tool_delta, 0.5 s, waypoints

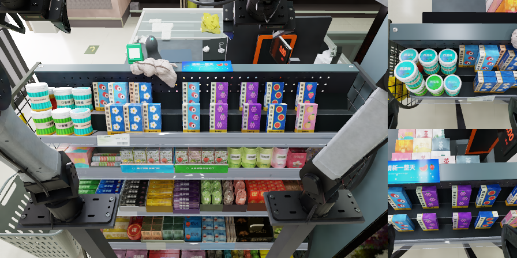R 136 245 563, 5 82 57, 100 -4 -4, 98. L -331 226 547, -1 87 50, 100 1 1, 98. Camera 551, 0 70 71, 100 0 0

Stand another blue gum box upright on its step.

R498527492508494498501 L500500500
